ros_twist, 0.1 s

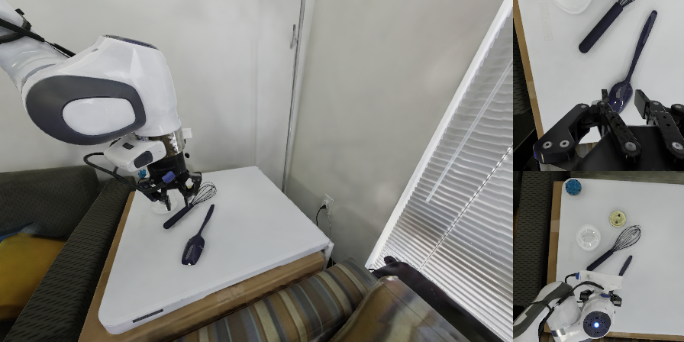R 611 61 148, 15 13 -98, 77 -64 3, 40. Camera 405 -299 440, 76 46 -45, 54 -84 5

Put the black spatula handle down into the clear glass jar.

twist: {linear: {x: 0.025, y: -0.016, z: -0.056}, angular: {x: 0.01, y: 0.06, z: -0.31}}
gripper: {position: 0.040}
